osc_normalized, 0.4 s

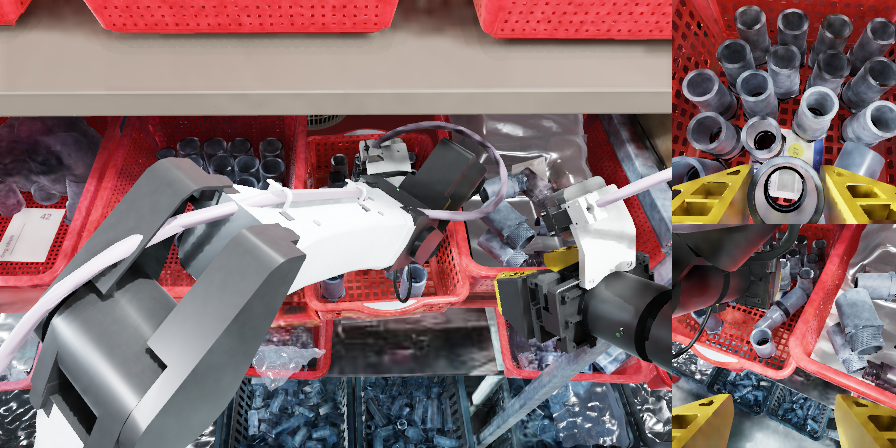R 282 -201 214, 71 33 -63, 41 -91 -2, 50. L 453 -70 88, 71 10 -70, 16 -99 2, 33. Camera 52 -5 617, 58 -1 -81, -1 -100 0

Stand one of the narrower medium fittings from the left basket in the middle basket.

[0.000, 0.000, 0.000, 0.000, 0.000, 0.000, -0.07, -0.006, -0.001, -0.008, 0.006, 0.004, -0.009, 1.00]
